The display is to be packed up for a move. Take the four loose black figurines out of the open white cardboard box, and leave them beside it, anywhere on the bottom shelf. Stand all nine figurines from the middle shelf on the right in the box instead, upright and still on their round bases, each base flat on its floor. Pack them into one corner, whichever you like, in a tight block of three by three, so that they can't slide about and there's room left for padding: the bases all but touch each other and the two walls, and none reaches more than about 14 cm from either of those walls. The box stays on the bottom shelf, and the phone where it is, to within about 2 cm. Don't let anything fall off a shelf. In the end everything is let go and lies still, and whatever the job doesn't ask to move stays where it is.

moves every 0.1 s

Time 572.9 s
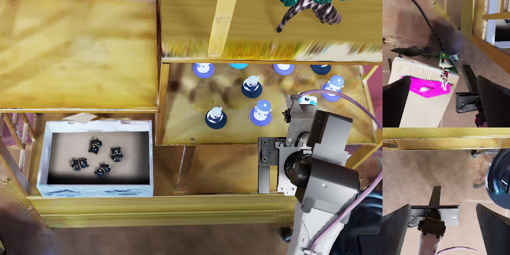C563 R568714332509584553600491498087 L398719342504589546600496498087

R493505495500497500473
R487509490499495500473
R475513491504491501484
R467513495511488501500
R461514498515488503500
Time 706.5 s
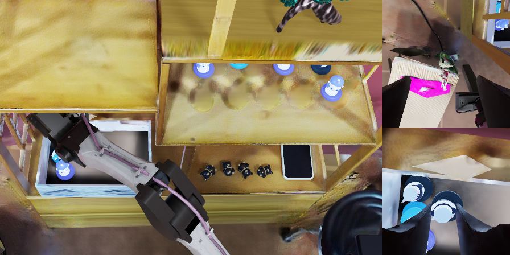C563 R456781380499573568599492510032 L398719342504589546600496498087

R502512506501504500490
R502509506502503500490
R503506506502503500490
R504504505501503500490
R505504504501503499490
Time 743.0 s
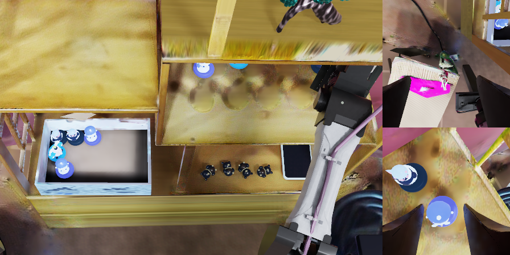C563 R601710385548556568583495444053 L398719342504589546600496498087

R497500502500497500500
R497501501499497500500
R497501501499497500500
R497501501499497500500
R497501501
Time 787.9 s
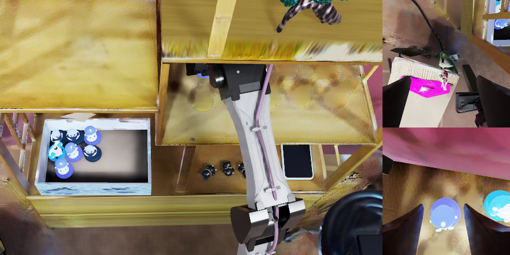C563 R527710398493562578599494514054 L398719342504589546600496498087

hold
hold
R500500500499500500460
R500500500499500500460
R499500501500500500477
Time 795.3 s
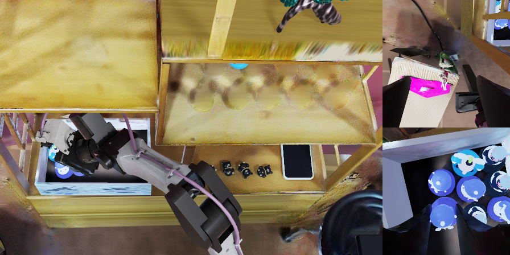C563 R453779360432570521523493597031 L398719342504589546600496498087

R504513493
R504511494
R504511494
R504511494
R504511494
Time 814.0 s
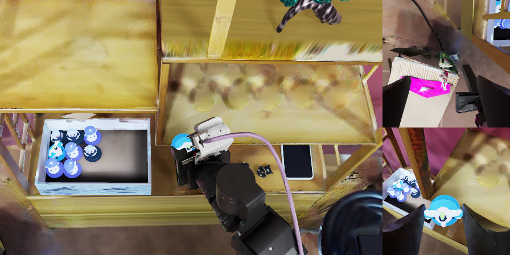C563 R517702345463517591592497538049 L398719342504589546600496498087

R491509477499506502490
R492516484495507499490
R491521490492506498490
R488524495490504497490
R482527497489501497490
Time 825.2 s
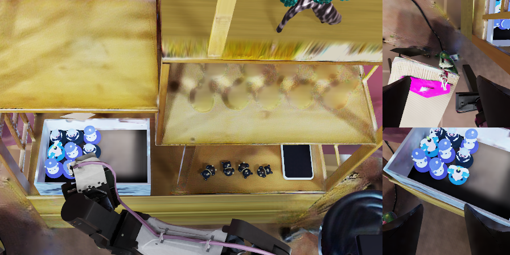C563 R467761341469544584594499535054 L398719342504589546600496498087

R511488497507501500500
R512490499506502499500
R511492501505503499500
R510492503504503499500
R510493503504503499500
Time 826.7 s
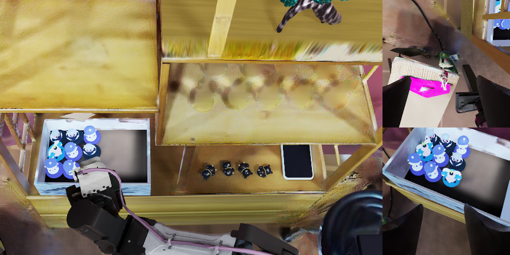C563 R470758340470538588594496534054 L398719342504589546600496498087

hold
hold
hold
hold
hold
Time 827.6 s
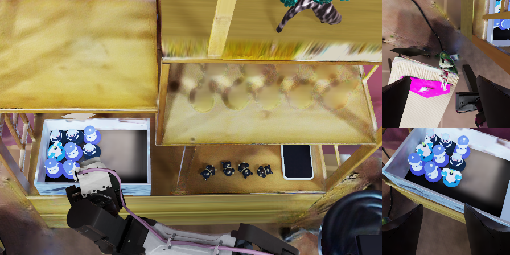C563 R470758340470538588594496534054 L398719342504589546600496498087

done
